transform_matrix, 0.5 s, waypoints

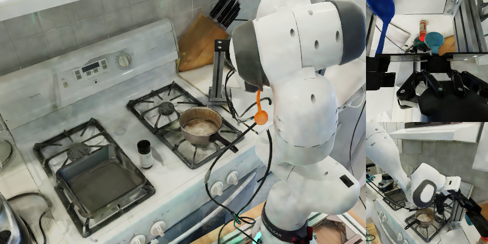R 530 -273 295, 69 -49 -53, 58 82 0, 54. Camera -271 481 884, 63 -37 -68, -51 -86 0
matrix: -0.432 0.579 0.691 0.530 0.311 0.815 -0.488 -0.273 -0.846 0.004 -0.532 0.295; gripper: 0.054

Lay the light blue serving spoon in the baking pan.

matrix: -0.433 0.579 0.691 0.507 0.311 0.816 -0.488 -0.257 -0.846 0.004 -0.533 0.307; gripper: 0.014
